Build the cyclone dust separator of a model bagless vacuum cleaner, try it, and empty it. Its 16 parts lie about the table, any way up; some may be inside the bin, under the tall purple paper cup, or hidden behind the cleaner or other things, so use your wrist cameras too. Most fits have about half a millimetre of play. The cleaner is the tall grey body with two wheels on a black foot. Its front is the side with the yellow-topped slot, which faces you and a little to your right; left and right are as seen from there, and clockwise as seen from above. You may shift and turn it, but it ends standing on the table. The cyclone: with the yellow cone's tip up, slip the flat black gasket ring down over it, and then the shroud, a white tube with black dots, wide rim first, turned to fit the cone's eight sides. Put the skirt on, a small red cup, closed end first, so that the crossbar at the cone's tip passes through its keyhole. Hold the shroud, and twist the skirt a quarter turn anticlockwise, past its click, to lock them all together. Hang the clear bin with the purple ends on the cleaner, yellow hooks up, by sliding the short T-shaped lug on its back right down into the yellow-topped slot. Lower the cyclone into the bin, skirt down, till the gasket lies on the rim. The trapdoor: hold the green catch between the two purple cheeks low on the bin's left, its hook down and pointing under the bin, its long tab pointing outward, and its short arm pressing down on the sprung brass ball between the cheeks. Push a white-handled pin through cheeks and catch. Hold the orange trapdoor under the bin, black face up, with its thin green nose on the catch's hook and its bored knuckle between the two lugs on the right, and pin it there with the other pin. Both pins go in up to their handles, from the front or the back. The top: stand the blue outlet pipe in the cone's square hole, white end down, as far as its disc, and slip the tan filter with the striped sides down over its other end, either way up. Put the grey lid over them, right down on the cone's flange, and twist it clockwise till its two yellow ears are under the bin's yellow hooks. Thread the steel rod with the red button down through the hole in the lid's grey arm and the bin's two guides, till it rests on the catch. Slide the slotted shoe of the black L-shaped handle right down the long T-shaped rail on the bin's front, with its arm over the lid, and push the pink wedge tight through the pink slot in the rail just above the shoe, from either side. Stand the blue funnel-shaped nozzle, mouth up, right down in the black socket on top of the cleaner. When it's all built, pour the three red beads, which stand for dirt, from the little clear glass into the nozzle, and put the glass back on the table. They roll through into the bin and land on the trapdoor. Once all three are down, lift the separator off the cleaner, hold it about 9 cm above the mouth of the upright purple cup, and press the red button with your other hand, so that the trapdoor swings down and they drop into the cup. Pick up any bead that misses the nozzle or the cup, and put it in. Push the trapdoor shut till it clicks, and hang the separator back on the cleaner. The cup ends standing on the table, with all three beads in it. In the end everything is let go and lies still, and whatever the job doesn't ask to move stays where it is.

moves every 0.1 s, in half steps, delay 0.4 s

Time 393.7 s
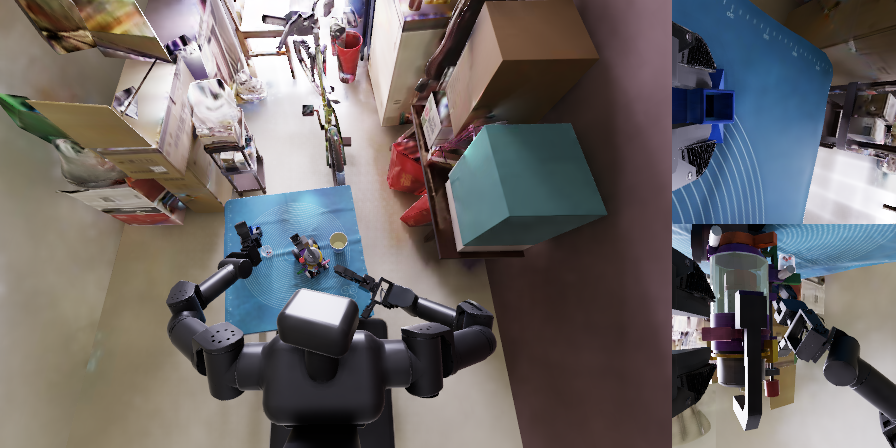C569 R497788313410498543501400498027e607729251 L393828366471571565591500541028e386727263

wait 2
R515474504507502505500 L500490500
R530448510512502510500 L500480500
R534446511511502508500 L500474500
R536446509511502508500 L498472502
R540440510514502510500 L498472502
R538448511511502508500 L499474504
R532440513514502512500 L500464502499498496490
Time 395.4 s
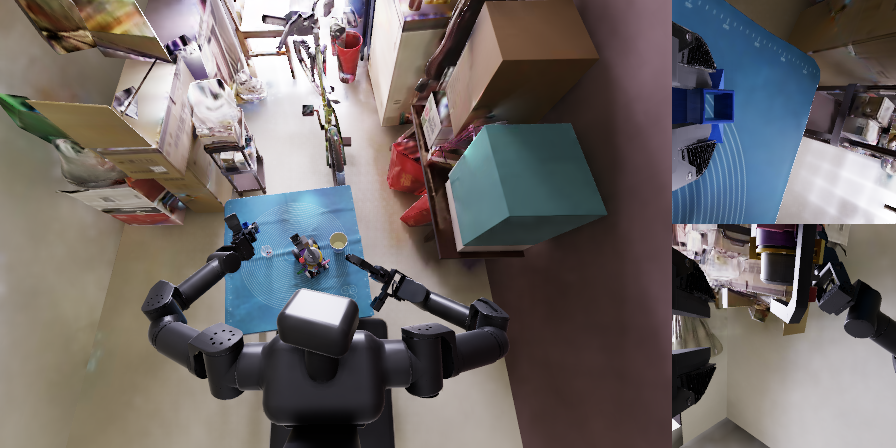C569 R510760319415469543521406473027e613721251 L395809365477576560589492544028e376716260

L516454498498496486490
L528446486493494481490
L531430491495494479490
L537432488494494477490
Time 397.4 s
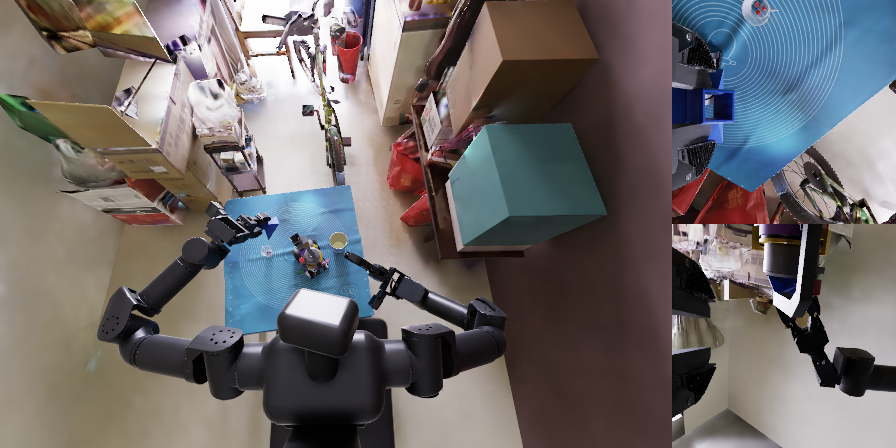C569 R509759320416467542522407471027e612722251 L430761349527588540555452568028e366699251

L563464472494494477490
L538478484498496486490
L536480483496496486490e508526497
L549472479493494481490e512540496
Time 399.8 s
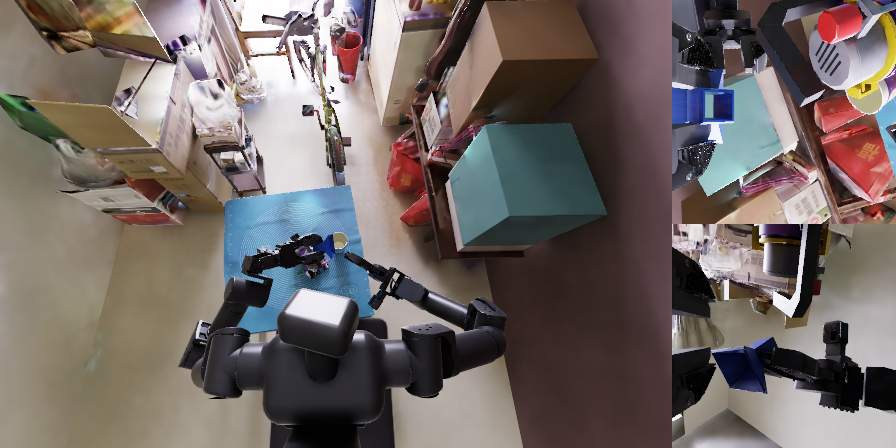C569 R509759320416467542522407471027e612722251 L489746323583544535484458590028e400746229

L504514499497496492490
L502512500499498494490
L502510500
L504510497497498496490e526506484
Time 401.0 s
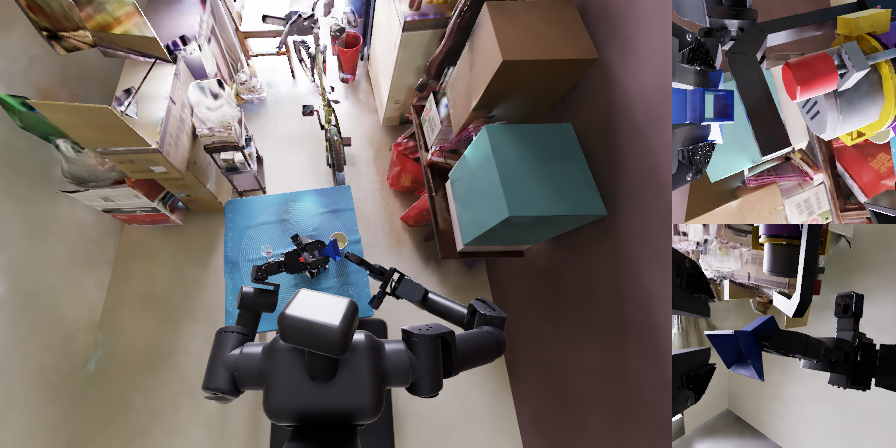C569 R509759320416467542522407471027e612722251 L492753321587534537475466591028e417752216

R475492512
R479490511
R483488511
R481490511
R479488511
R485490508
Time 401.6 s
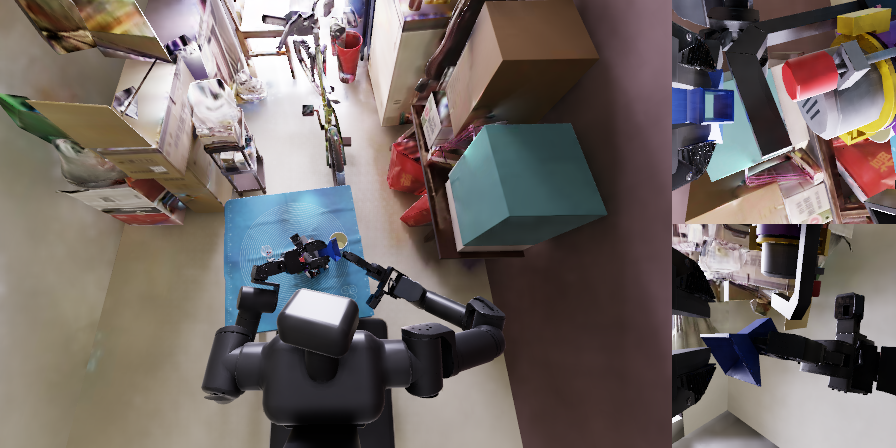C569 R506758321416467543522407472027e611723252 L492753321586534537474466591028e417752216

R489490508
R487490508
R489492506
R489492506
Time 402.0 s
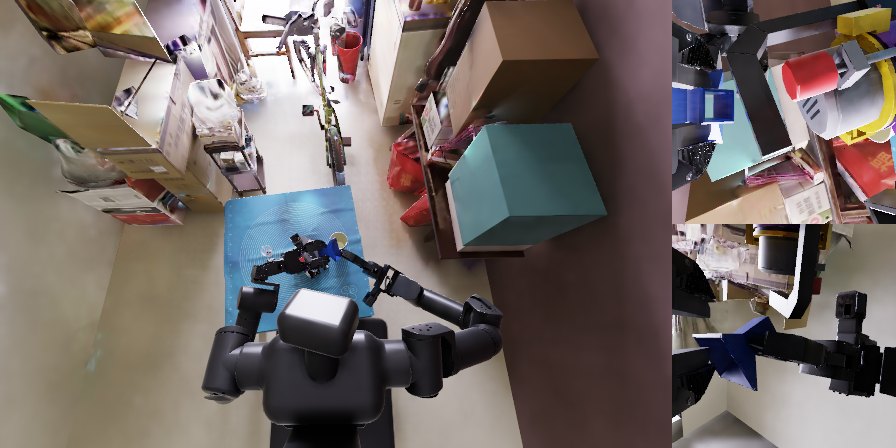C569 R503757323416467542522407471027e610725253 L492753321586534537474466591028e417752216

R487492508
R491492505
R496494503
R498496502
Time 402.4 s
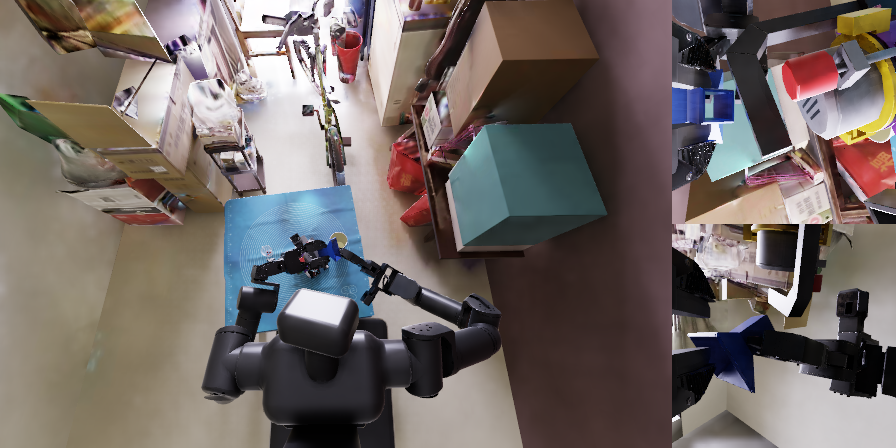C569 R501756324416467542522407471027e609725254 L492753321586534537474466591028e417752216

R498496502500500498472
R498498502500500498472
R500498502500500500480
hold
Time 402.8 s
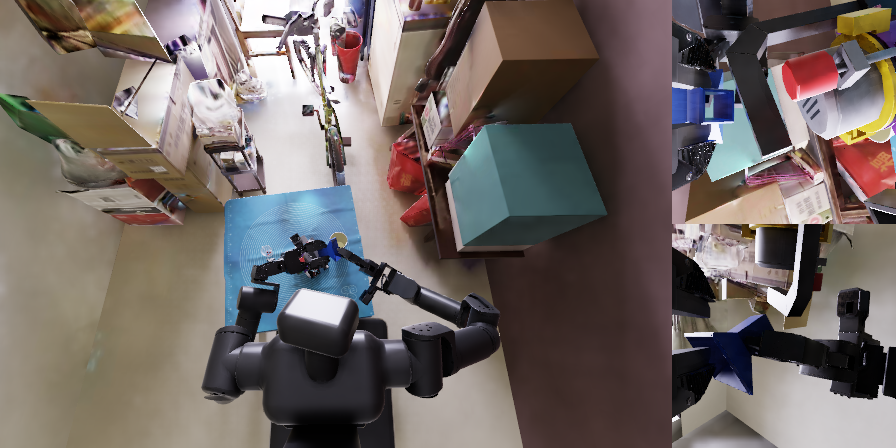C569 R500756324416467542522407471027e609726254 L492753321586534537474466591028e417752216

hold
hold
hold
hold
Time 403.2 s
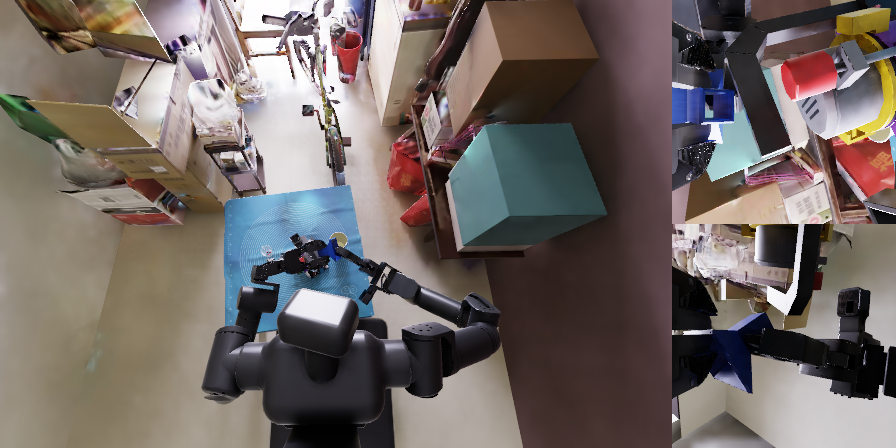C569 R500755324415467542522407471003e609725254 L492753322586534537474466591028e417752216

hold
hold
L500500500500500500524
L500500500500500500524
L500500500500500500521
L500500500500500500510
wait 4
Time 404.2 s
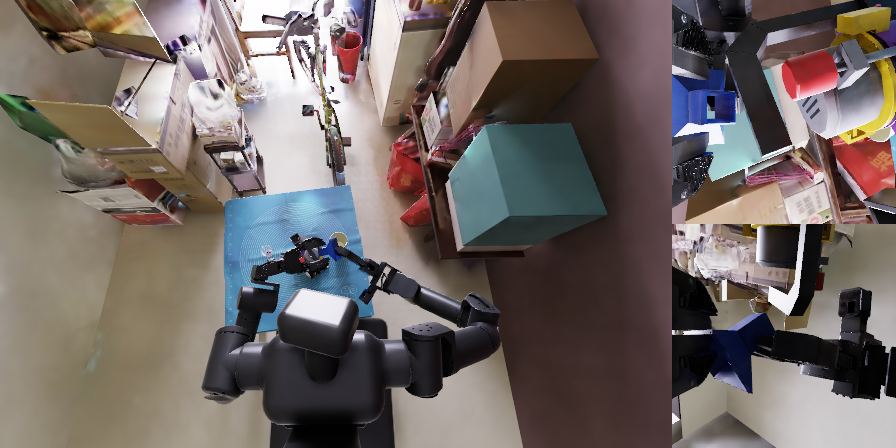C569 R500755325416468543522407472003e609725254 L492753322586534537474466590048e417752216

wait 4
L487496494
L474490490
L459488484
L451484481
L455488484510496502500e508490460
L464490489521494503500e515488451
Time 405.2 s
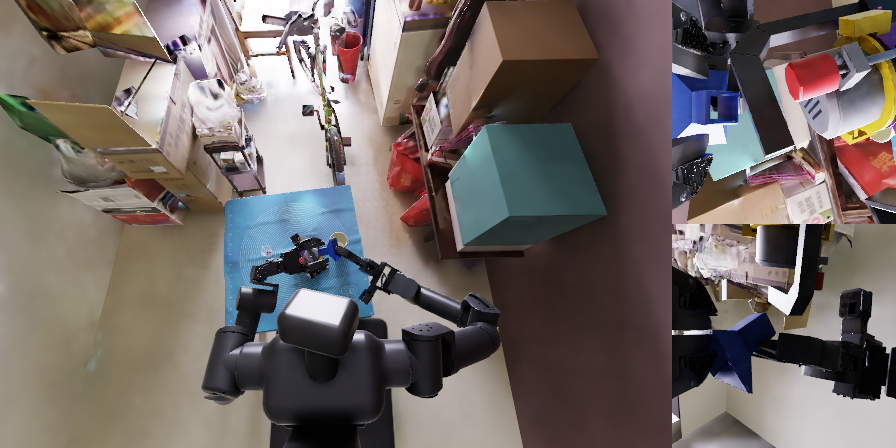C569 R500755325416467543522407472004e609725254 L491752321587533537474466591050e416751215

L474496488529494502500
L476500487533492503500
L480506485533492503500
L480506485533494503500
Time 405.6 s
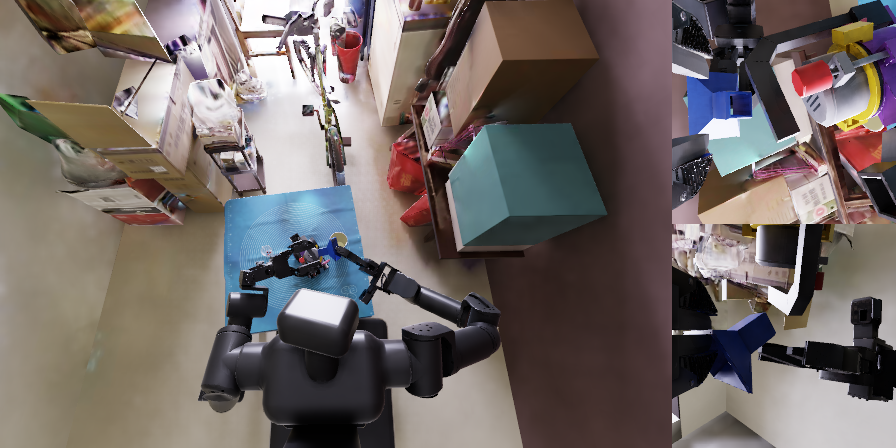C569 R500755325416467543522407472004e609725254 L483749317586531540474461588050e416749209

L480508485533494503500e477472465
L480506485533492503500e471472470
L483508478533494505500
L483508480533494505500
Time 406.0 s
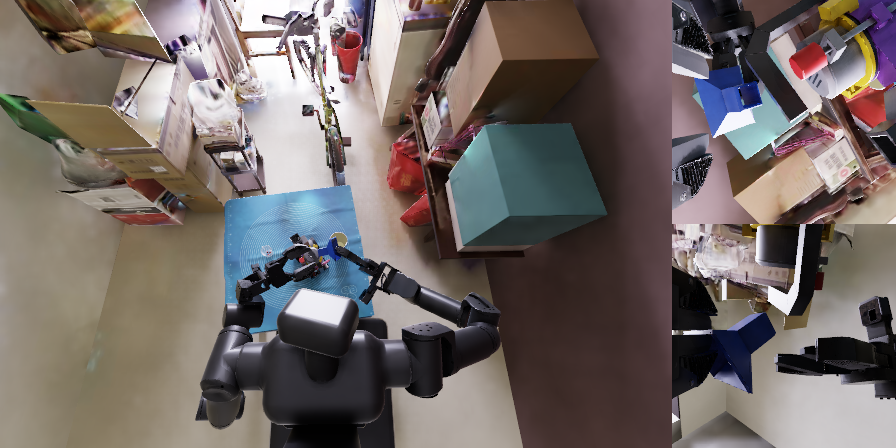C569 R500755325416467543522407472004e609725254 L479747315584521550471439574050e417745199

L482506485533492503500e492488487
L480504485533492503500e487490494
R481484509504500483497 L488508488519498503500
R462466518507498467497 L495508497
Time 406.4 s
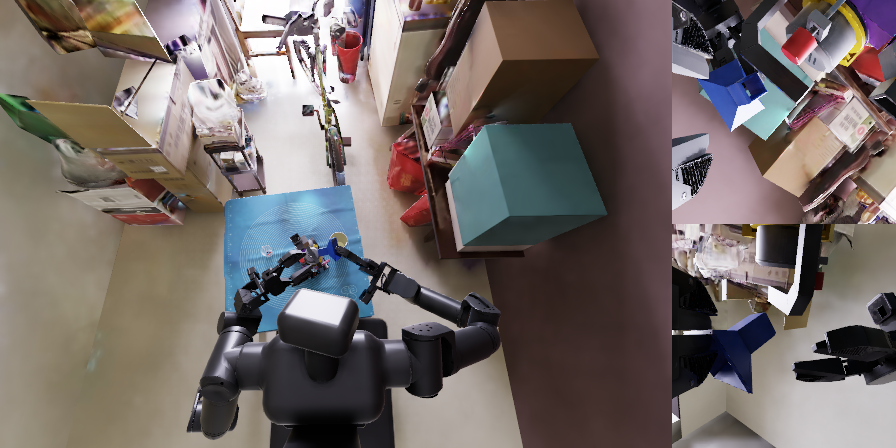C569 R500755325416467543522407472004e609725254 L476746311581508558469422554050e414741193

R451446525509496466497
R447448526509496466497 Le478492501
R443456525509494464497 Le474490502
R443460527509494464497 L502506500
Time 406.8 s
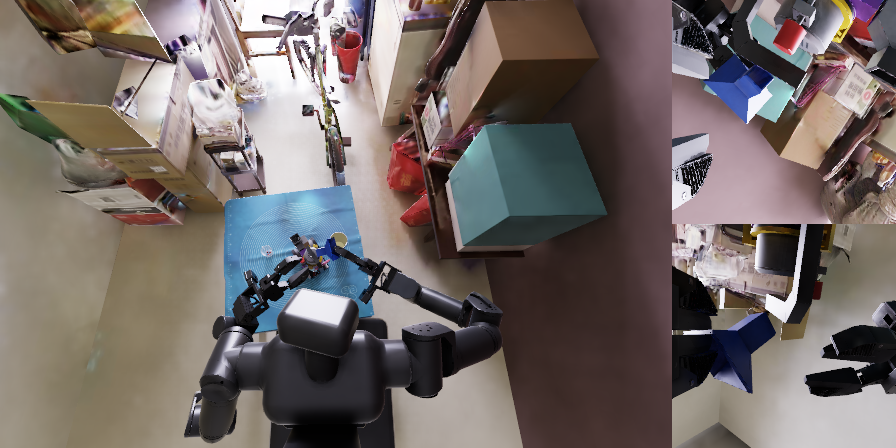C569 R497755326413476542512405471004e610723255 L473746309579498562468413538050e413739192

R442464529509496464497 L500504500
R441468527509496464497
R443474525509494464497
R445478526509494464497
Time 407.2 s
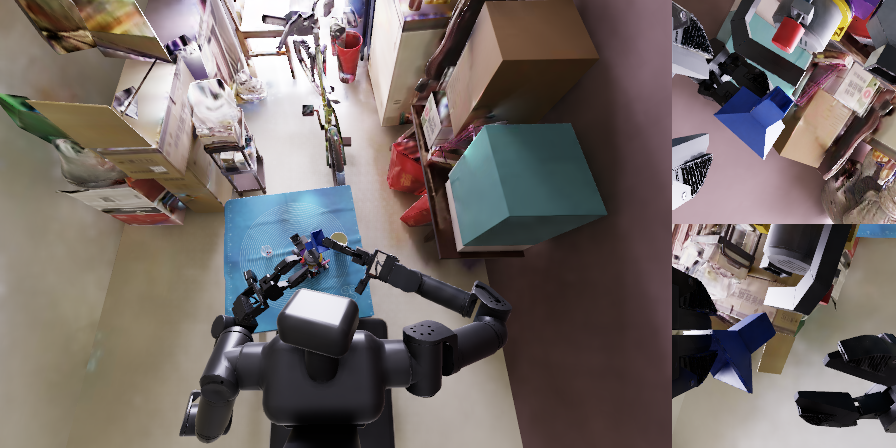C569 R486748331408499539487407467004e612718261 L473746309579497562468413537050e411738192

R449488526509496464497
R455498525509496464497 Le486494500
R462516520509496464497 Le486494500
R468524519507496465497 L504502497
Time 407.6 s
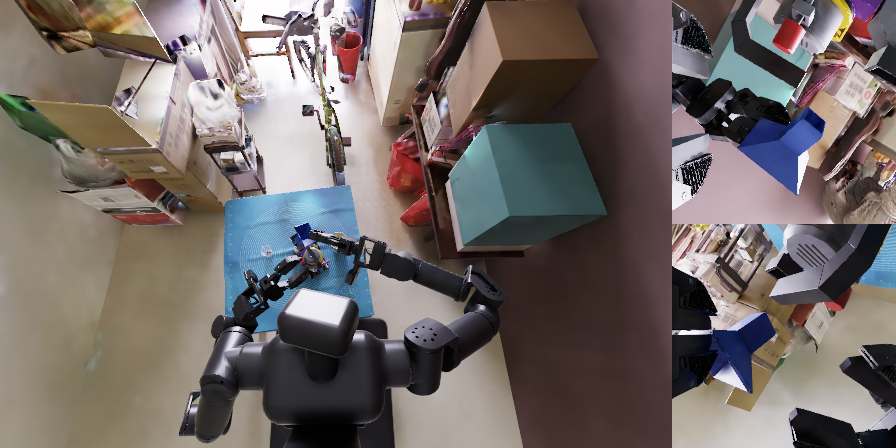C569 R475745337410523537463415462004e607716271 L473746309579497562468413537050e410738192

R483518511503496479497
R491514507504498485497
R495526507504500483497
R490522503502498486497
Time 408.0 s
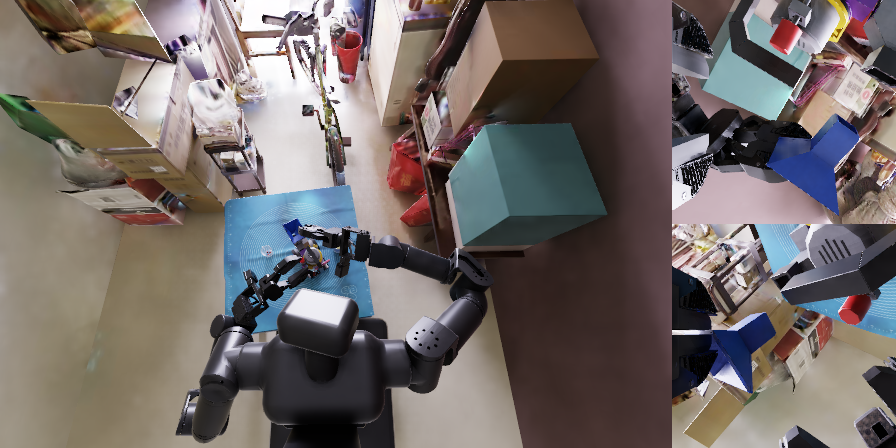C569 R466747341418544537443430457004e598715283 L472746309578498562468413537050e409738192

R497520505502498488497
R501516504501498492497
R500516502501500494497
R500510502
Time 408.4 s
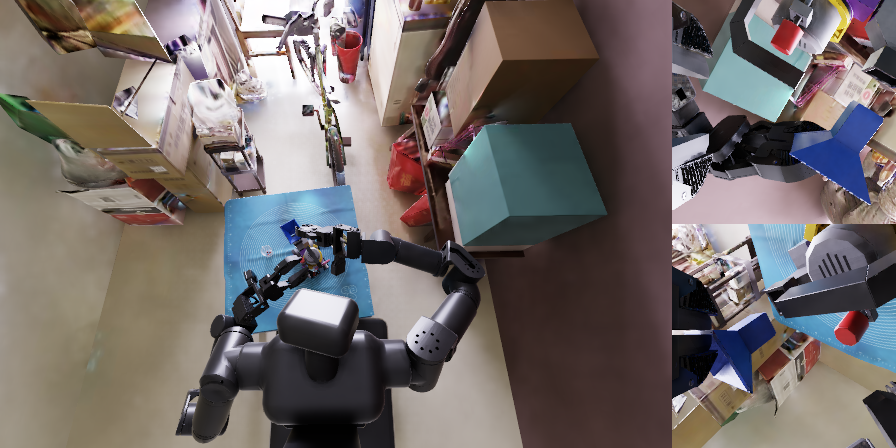C569 R464751342424553537435439454004e593714289 L473746309579498562468413537050e409738192

R498508500499500496497
R500510502501500496497
R500510502501498496497
R500512500501500494497
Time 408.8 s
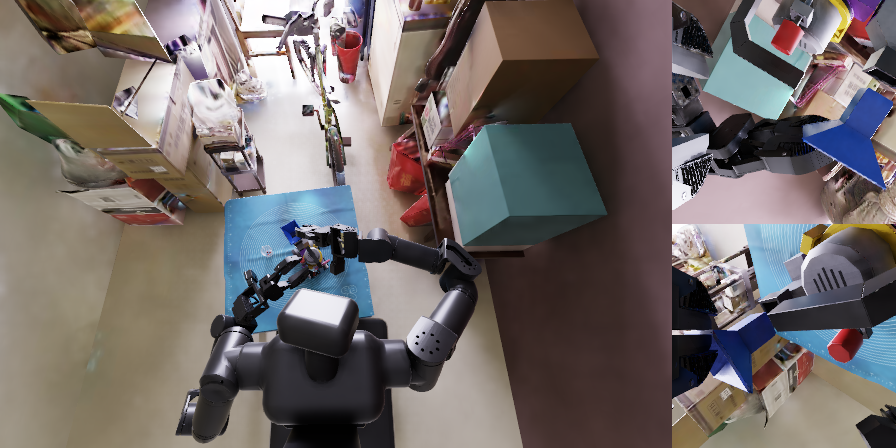C569 R464754343427557537432443453004e591714291 L473746309579498562468413537050e409738192

R498508502
R498504500
hold
hold
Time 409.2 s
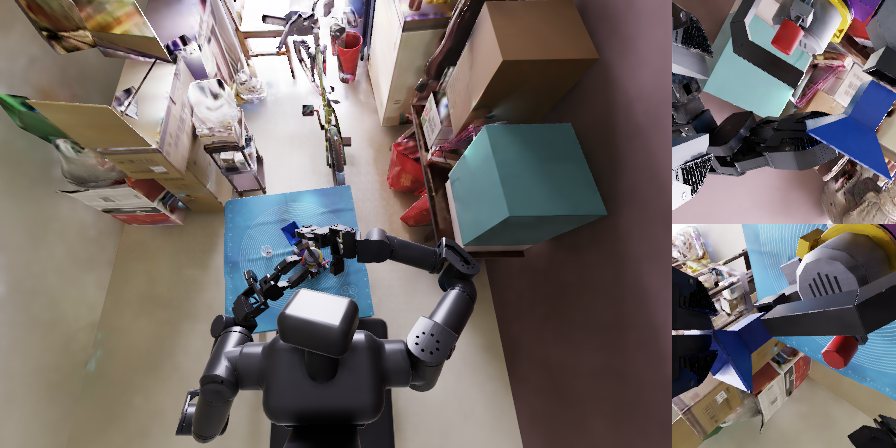C569 R464756343428559537431446453004e591714291 L473746309579498562468413537050e409738192

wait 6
R500502500
R502506500
R500508500
R502510500
R502512498
R500512498
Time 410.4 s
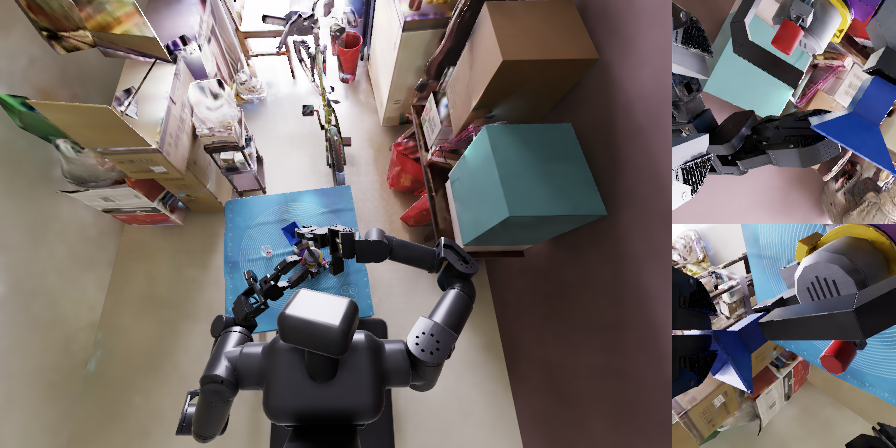C569 R464757343429559538430447452004e590714292 L473746309579498562468413537050e409738192

R500508498
R500506498
R500506498
R500506498
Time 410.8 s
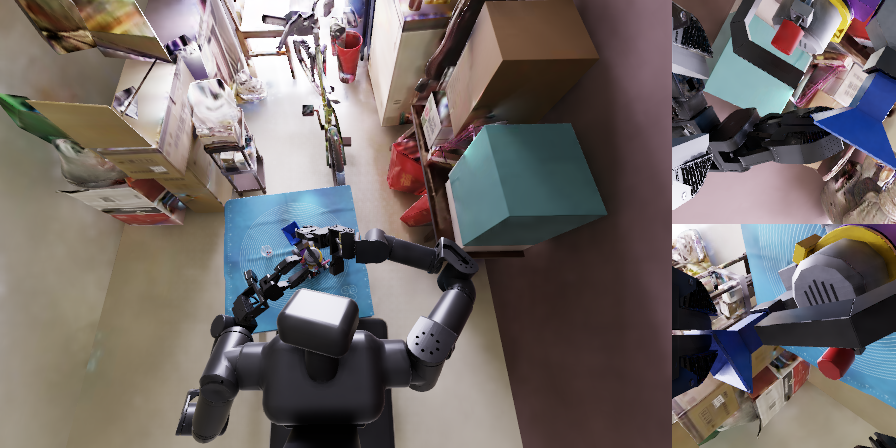C569 R464758343429559538430447452004e590714291 L473746309579498562468413537050e409738192

R500506498
R500506498
R500506498
R500506498
R500506498
R500506498
R500506498
R500506498
R500506498
R502502498
R500498498
R499498496
R499496494
R499498494
R499502496
R502506498
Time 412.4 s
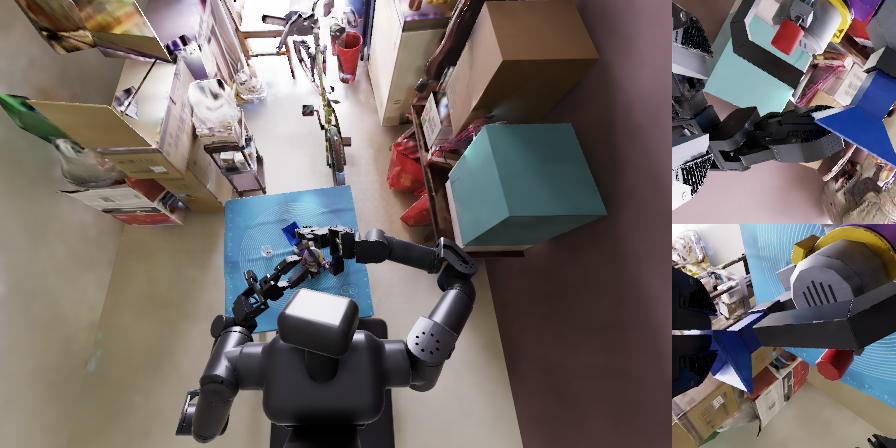C569 R464758343429559538430447453004e590714291 L473746309579498562468413537050e409738192

R502510498
R502508498
R502506498
hold
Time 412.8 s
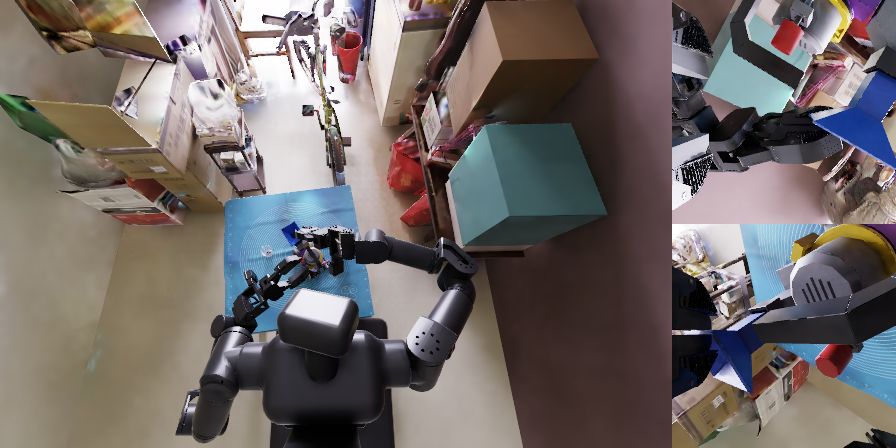C569 R463758342429559538430447452004e590714291 L473746309579498562468413537050e409738192

hold
hold
R502504500
R500506502
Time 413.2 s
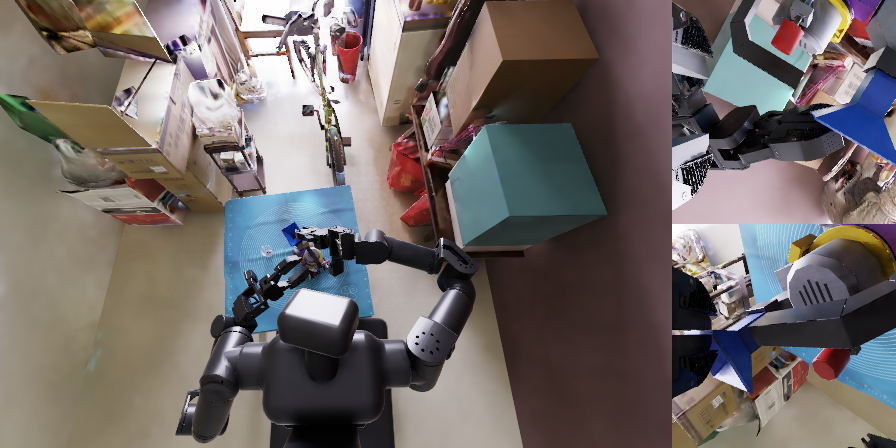C569 R464759342429559538430447452004e590714291 L473746309579498562468413537050e409738192

R500512502
R500514500
R500516500
R500514500
R500514500
R500512500
R500506500
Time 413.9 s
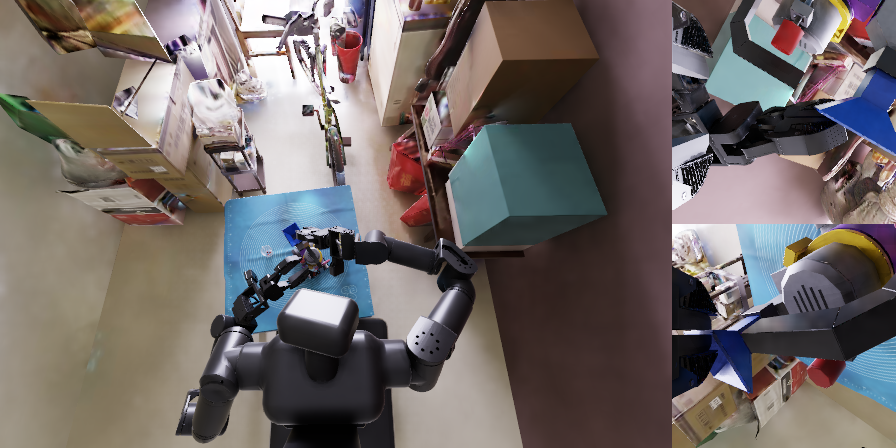C569 R464761343429559538430447452004e590715291 L473746309579498562468413537050e409738192

hold
hold
hold
hold
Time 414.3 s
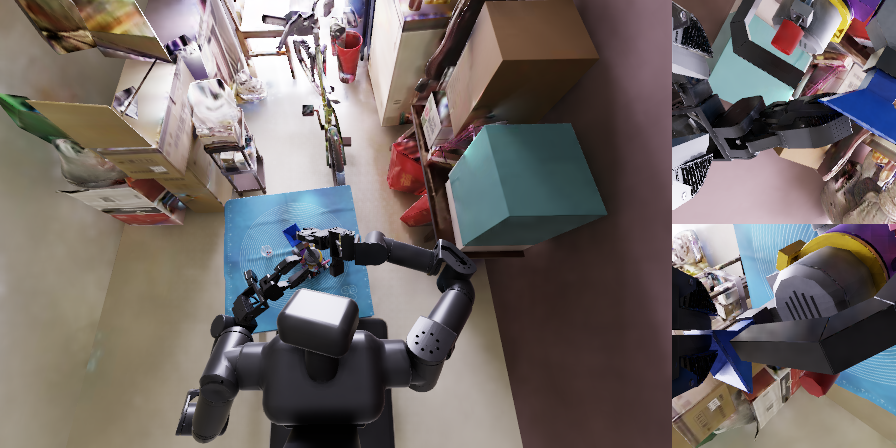C569 R464763343429559538430447452004e590716291 L473746309579498562468413537050e409738192

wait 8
R500504500500498500514
R500504500500498500514
R500502500500500498512
R500498498500500500506
R500496498
hold
hold
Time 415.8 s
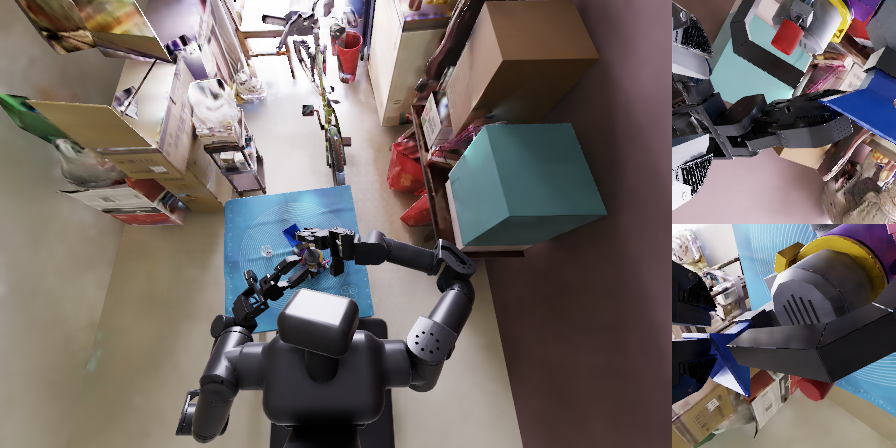C569 R464763343429560538430447452013e590716291 L473746309579498562468413537050e409738192

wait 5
R508492497 L483524507
R515486492 L464548514
R517484491 L454560517
R526474486 L458552516502500514500
R538466482 L462548514504502526500
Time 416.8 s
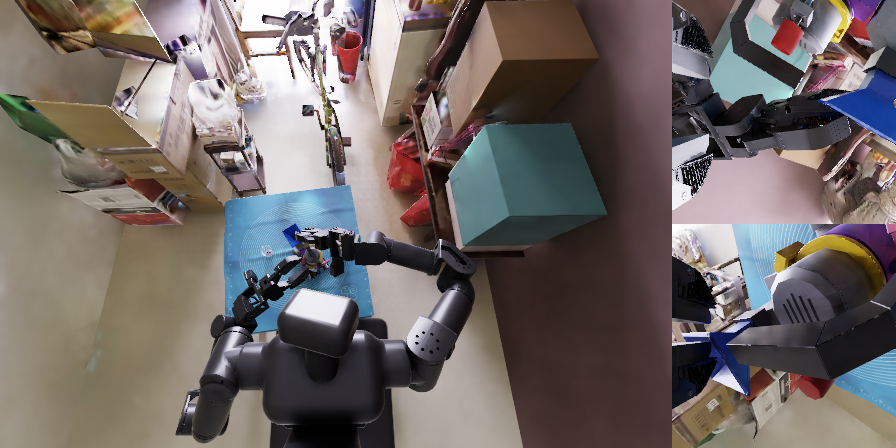C569 R464763342429559537430446452016e590715290 L472747309579497562468413537050e408738193

R525476490 L467540511505504534500
R505492495 L469538511506504538500
L470532513508502537505
L468534513508502537505
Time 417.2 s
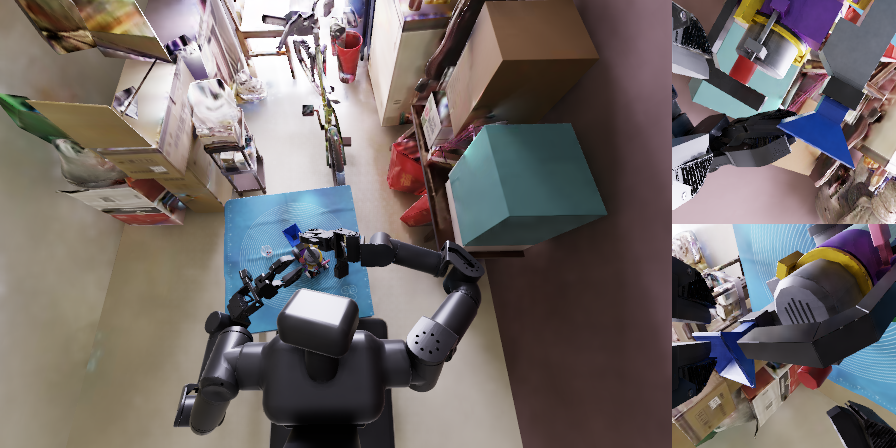C569 R469759340429560537430446453016e594713288 L465758312579502562473411537050e405739197

L468536513508504537505
L468536513506504538500
L466536513506502538505
L466536513508502537505
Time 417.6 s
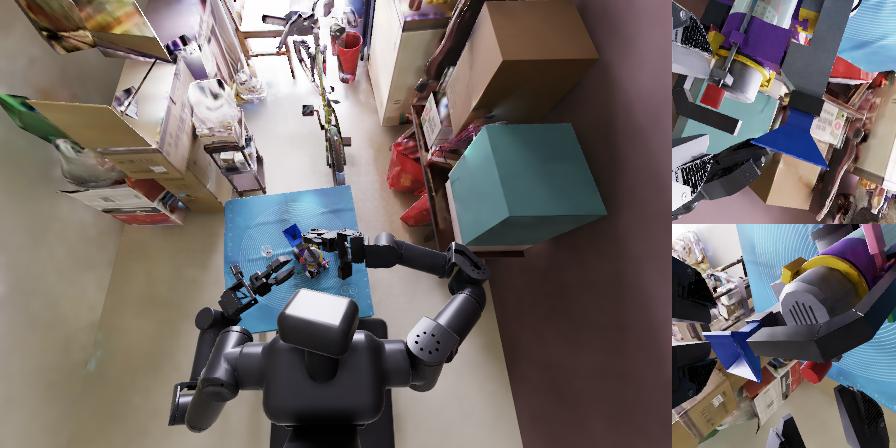C569 R471757339429559537430446452016e597712287 L459766314577520560498406534051e401738199

L466538513508502537505
L466538513508504537500
L466538513506504538500
L466538515506502540500
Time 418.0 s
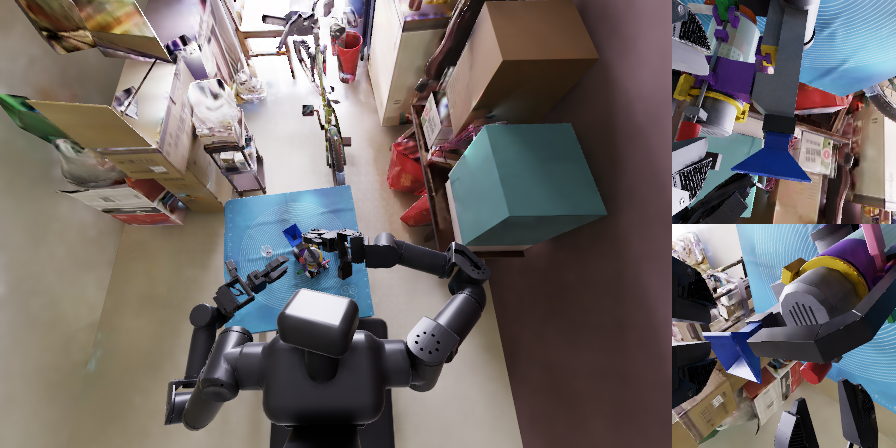C569 R471757339429559537430446452016e597712287 L452775316571537560524407530056e398737200

L468538515508502537500
L470538513507504535500
L470538513505504536506
L470538513506504538506
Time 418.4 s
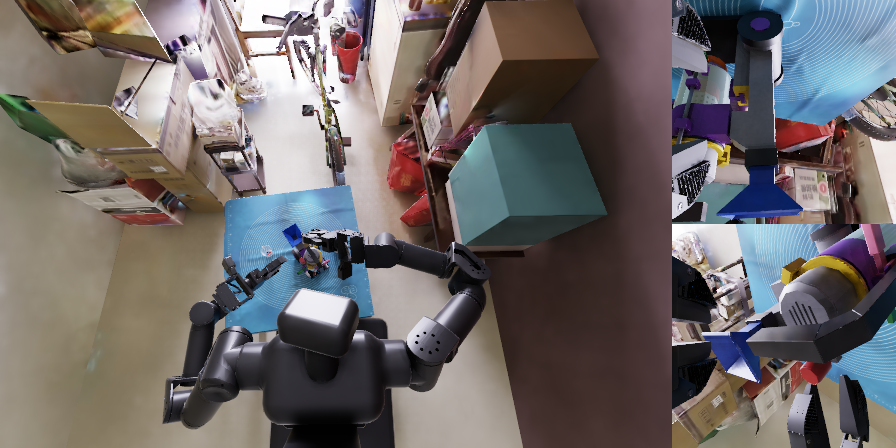C569 R471757339429559537430446452016e597712287 L445784318560553560549416525060e397737202

L472538512506504538505
L472538512506504538500
L474536514507504535500
L474536514507504535500
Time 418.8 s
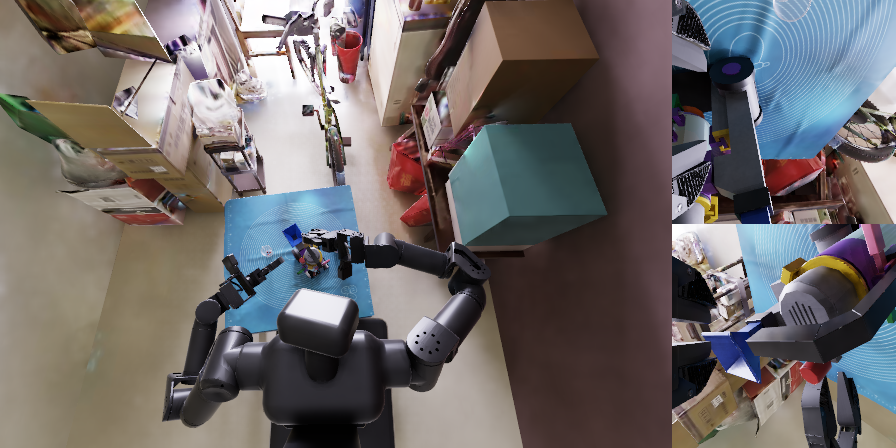C569 R471757339429559537430447452016e597712287 L438792320545565562570432520062e396737203

L475536512505504536500
L475534512506504538500
L478534513506504538500
L480534513505504536500
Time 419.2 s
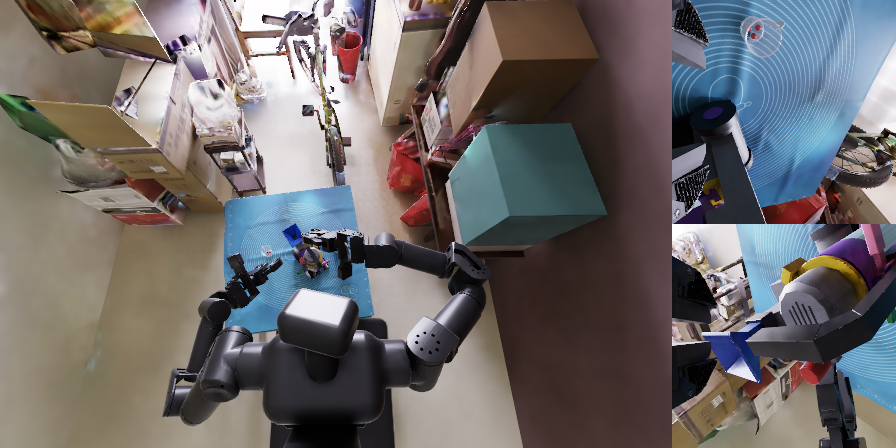C569 R471757339429559537430447452016e597712287 L432801323527572564587453516065e396738204

L480534513505504536500
L479532511505504536500
L480538515504502526500
L478540517502502514500
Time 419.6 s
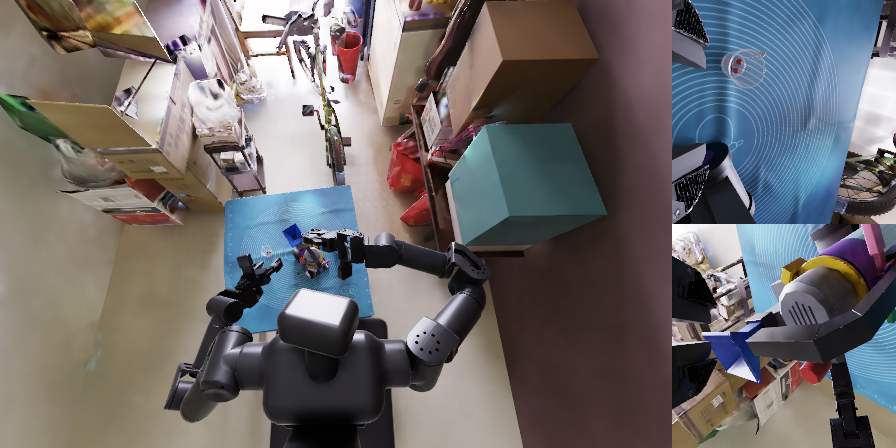C569 R471757339429559537430447452016e597712287 L426808326509574567597477512065e397739206

L478536515501502508500
L485520510e509510507
L489516510e511510506
L490518512
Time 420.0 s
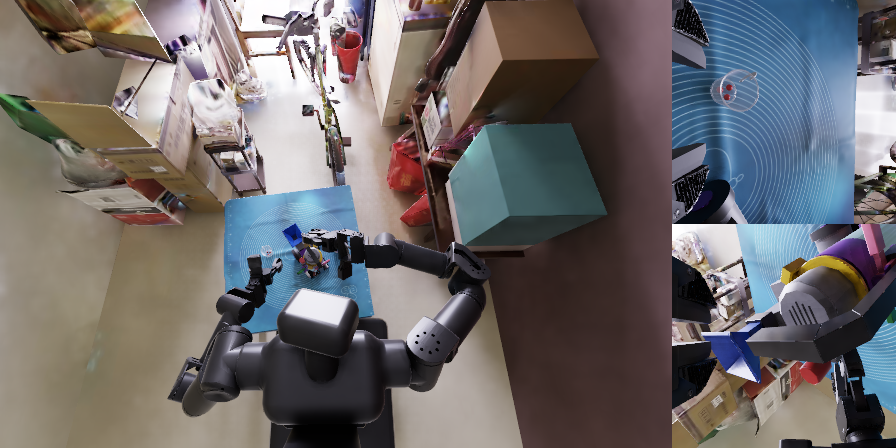C569 R471757339429559537430447452016e597712287 L421815328494572569599498510065e398741209

L488516514
L494512511
L495510509
L495510507
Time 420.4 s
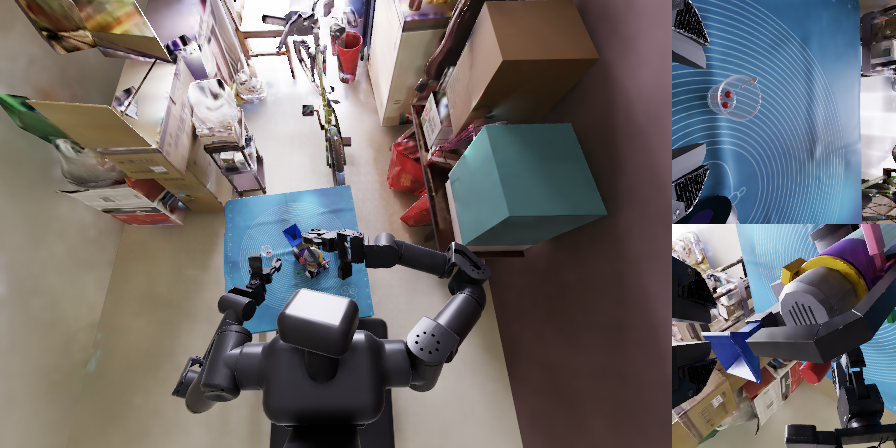C569 R471757339429559537430447452016e597712287 L419820330493572569600500509065e399743211

L495508507
L495508507
L495508507
L497506507
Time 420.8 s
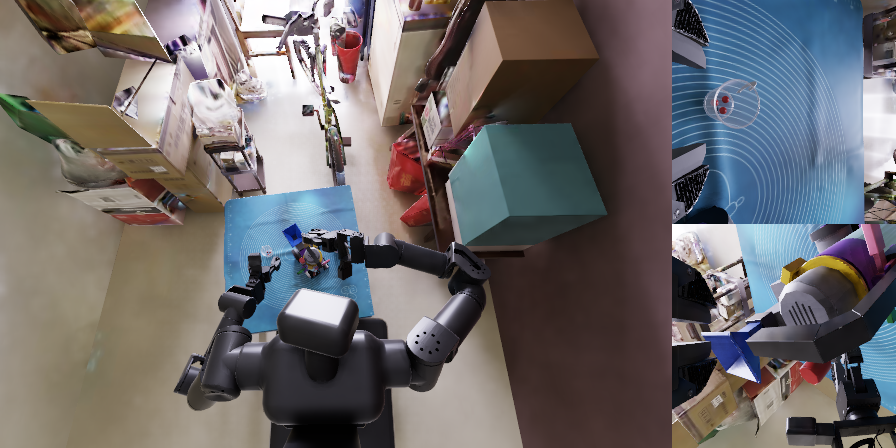C569 R471757339429559537430447452016e597712287 L417823332493572569600500509065e400743213

L499502504
hold
hold
hold
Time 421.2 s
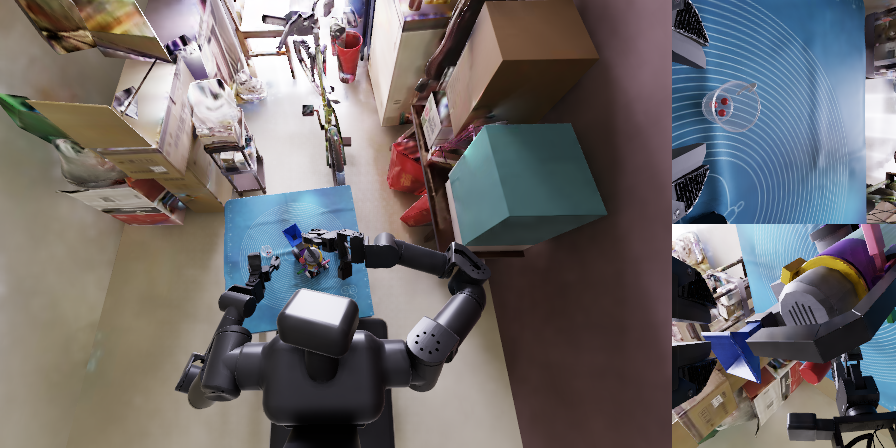C569 R471757339429559537430447452016e597712287 L417824333493572569600500509065e400744214

L498512512500502502500
L497522523
L498514516
L500512516502504500500
L498516516
L496516515
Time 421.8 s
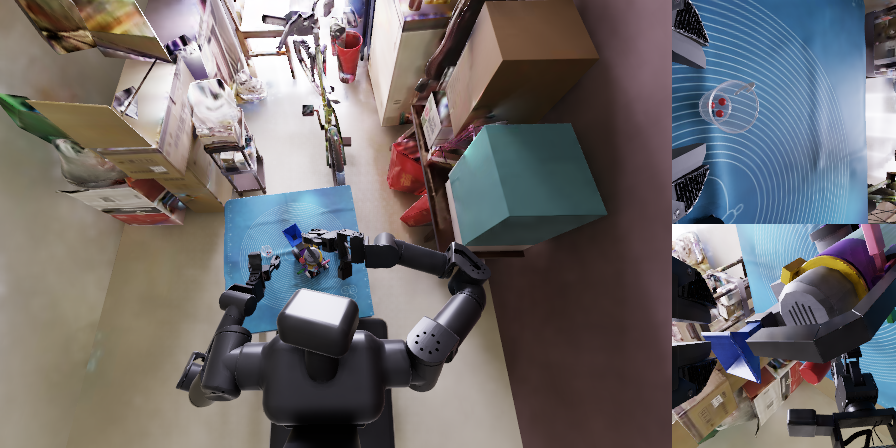C569 R471757339429559537430447452016e597712287 L416826335493572569600501509065e400745215

L498508512500502500500
L499508510
L497508509
L497508509
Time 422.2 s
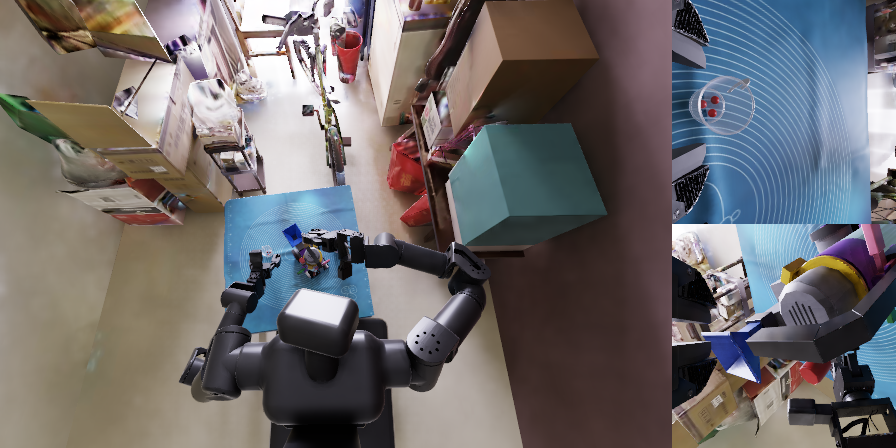C569 R471757339429559537430447452016e597712287 L416829338494571570600501507065e401746219

L501504506
L499504506
L499506506
L499506508
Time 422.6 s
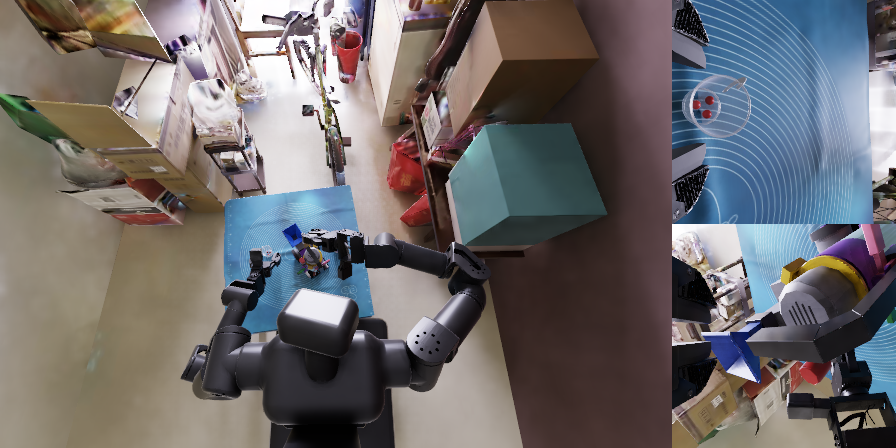C569 R471757339429559537430447452016e597712287 L416831340495571570600501506065e402747221

L499504504
hold
L500500500500500500460
L500500500500500500460
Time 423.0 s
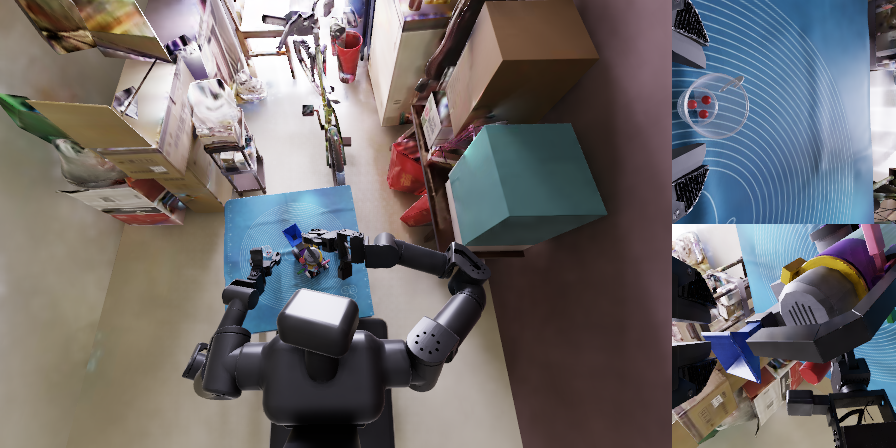C569 R471757339429559537430447452016e597712287 L416832341495571570600501506065e402747222

L500500500500500500460
L500500500500500500460
L500500500500500500460
L500500500500500500460
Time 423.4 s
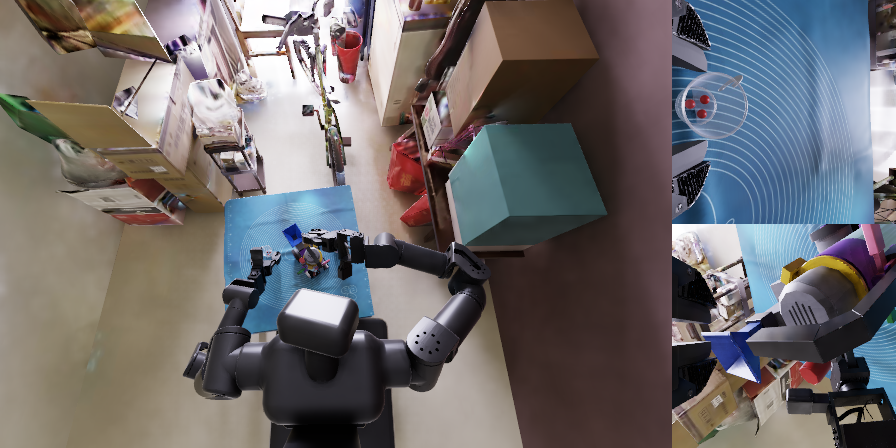C569 R471757339429559537430447452016e597712287 L416833341495571570600501506051e402747223

hold
hold
hold
hold
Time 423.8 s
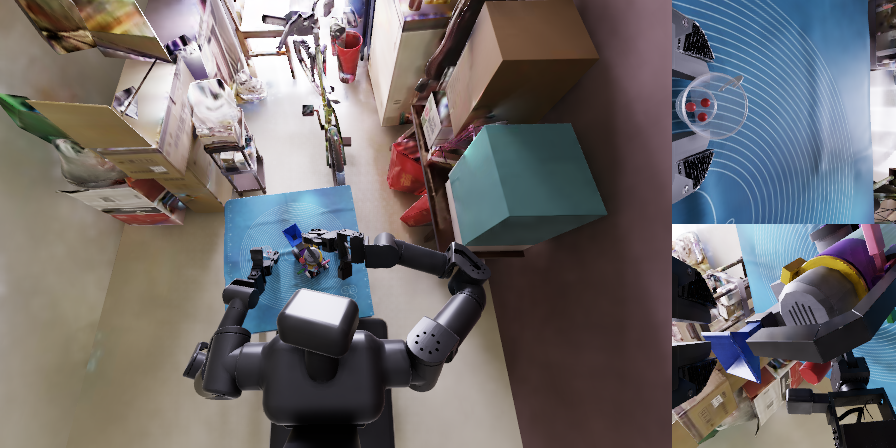C569 R471757339429559537430447452016e597712287 L416833341495571570600501506043e402747222

R516520516497500507500 L500488500
R531538532494502515500 L500476500
R542548536494506511500 L496476501
R532554528495504509500 L494478499
R526560526496502511500 L496478499
R528562524495504507500 L496478501
R528564522497504507500 L488474500498506502490
R523566521497502509500 L482472499499510504490
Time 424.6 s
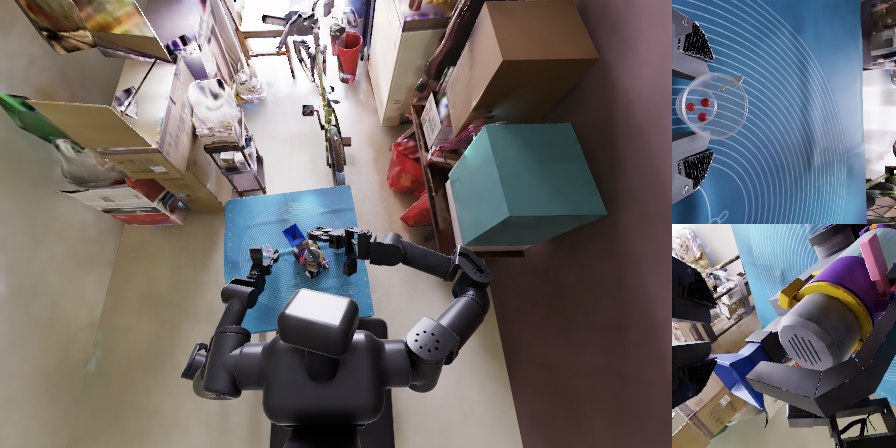C569 R475763344424554536435440454016e600713284 L417829341496571570600500506043e401746222

R523566517495502505500 L480472501501510506490
R521564517497504505500 L477468497501520508490
R517566518497504507500 L467458497500530512490
R518568511497502505500 L460448502500534516490
